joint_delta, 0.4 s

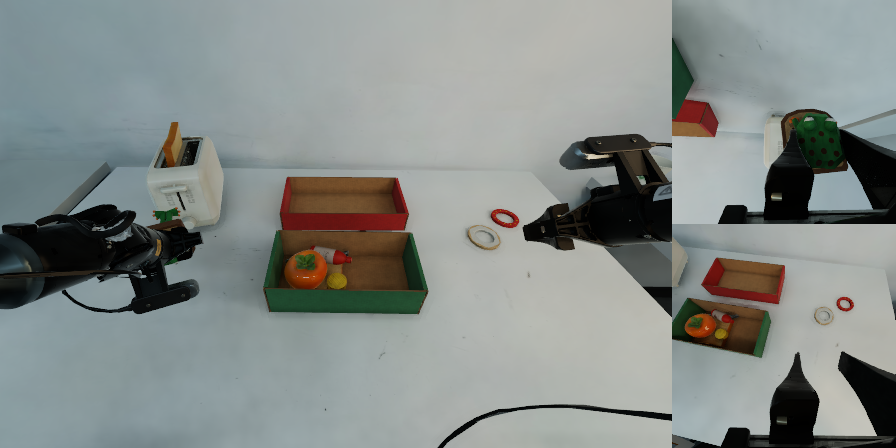R joints -3 63 -59 11 51 -18, 300 -279 242, 62 11 -78, 17 -99 0, 49. L joints -7 81 -45 47 29 113, 357 328 125, 61 29 -74, -38 92 4, 52. Camera 15 32 512, 73 -2 -68, -1 -100 2

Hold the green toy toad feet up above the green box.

R500500500500500500499 L503488495471501538459
